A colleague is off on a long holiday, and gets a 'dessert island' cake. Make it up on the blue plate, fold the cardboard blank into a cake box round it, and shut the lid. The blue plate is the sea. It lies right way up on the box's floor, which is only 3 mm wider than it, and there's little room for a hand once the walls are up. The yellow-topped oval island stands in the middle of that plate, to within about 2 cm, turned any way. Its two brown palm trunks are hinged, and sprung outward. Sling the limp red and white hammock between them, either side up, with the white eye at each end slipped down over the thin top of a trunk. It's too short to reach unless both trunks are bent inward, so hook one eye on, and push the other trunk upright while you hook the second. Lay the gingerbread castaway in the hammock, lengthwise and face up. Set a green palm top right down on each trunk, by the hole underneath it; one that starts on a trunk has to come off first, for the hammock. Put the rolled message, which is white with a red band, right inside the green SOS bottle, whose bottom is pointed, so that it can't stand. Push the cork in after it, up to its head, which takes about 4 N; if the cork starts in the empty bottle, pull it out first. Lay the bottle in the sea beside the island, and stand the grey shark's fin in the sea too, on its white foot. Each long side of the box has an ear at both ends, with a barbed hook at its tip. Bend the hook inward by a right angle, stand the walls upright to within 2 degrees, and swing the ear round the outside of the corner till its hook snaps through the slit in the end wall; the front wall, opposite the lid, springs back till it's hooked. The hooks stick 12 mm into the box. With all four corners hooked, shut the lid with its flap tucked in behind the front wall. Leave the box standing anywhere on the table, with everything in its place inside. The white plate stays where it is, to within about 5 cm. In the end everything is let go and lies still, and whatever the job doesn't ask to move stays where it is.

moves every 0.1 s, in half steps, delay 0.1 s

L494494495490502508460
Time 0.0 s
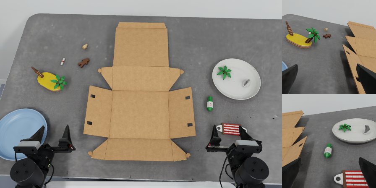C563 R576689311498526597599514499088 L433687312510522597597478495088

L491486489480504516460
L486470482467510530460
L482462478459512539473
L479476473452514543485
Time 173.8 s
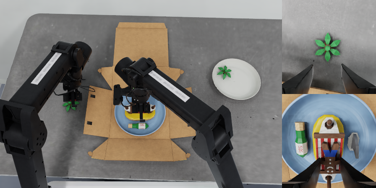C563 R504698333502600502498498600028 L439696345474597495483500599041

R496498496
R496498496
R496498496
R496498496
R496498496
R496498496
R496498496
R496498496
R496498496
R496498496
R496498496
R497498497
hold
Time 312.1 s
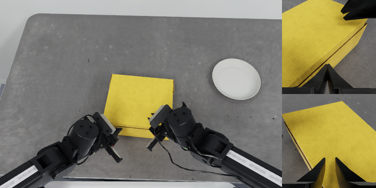C563 R513677315446560559561479577014 L488681305558563551564503423000

R536484503565460476500 L498526479489504503500
R533488500565460476500 L498526479489506503500
R531486499565458476500 L498524479490506505500
R531486496567458477500 L499524480490506505500
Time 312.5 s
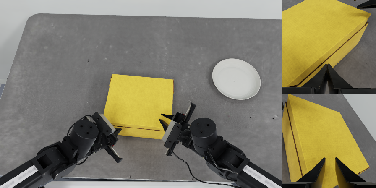C563 R521676315439544566537442573014 L487681306558563552565503424000

R529486494567458477500 L499524480490506505500
R531494493567458477500 L500524479489506503500
R531502493568456476500 L499522477489506503500
R528522490565458476500 L499522480489506503500
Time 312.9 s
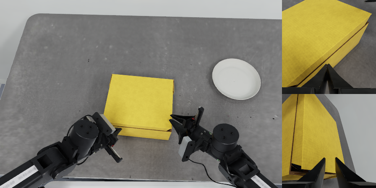C563 R528676315430530565514417554014 L487681306558563552565503424000

R525534488563458479500 L499522480490506505500
R518530489550468484500 L500522479490506505500
R511514491542476490500 L499522477489506503500
R505502494527486495500 L498522479489506503500
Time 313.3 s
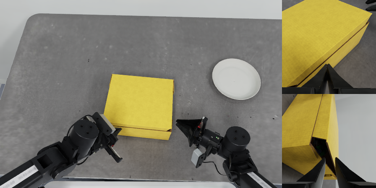C563 R533684314420520556495404527014 L487681306557564552565503424000

R500496494513492498500 L500522479489506503500
R498496496506496500500 L500522479490506505500
L499522480490506505500
L499522480489506503500
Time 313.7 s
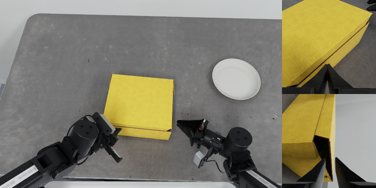C563 R533683313418516554493402519014 L487681306557564552565503424000

L500522479489506503500
L500520479490508502500
L499520480492506503500
L500520479490506505500
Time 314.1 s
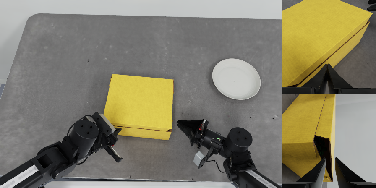C563 R534683313417516554493402518014 L487681306557564552565503424000

L500522479489506503500
L499522480489506503500
L500522479490508502500
L500520479492508503500
L500522479490506505500
L500522479489506503500
L499522480489506503500
L500522479489508503500
L500522479490506505500
L500522479490506505500
L499520480490506505500
L499520480489506503500
L499520480490506502500
L500520479490508502500
L500520479492508503500
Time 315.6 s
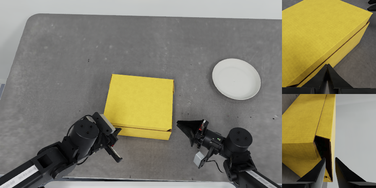C563 R534683313417516554492402518014 L487681306557564552565503424000

L500522479490506505500
L500522479489506503500
R486500512 L500522479489506503500
R471500523501502499500 L500522479489508503500
R471498525 L500522479490506505500
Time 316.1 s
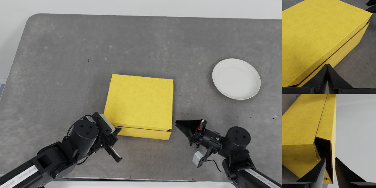C563 R532684314417517553492402518014 L487681306557564552565503424000

R478498521 L500522479490506505500
R481500518 L499522480490506505500
R482500516 L499522480489506503500
R489498512 L499520480490506502500
